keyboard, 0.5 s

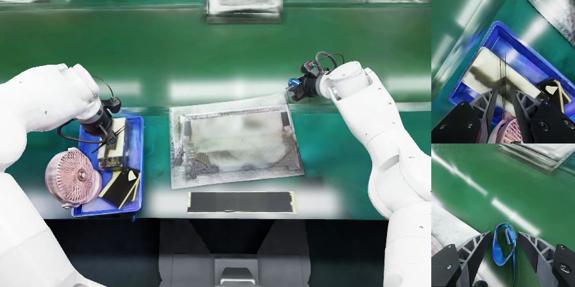R 224 814 517, -38 77 52, 76 -7 65, 50. L -378 748 312, -7 100 -6, 67 0 -74, 22. Camera 832, -6 93 36, 100 6 0

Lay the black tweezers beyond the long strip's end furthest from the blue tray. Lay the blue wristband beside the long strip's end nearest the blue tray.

R> a1 r1 x26 L> x22
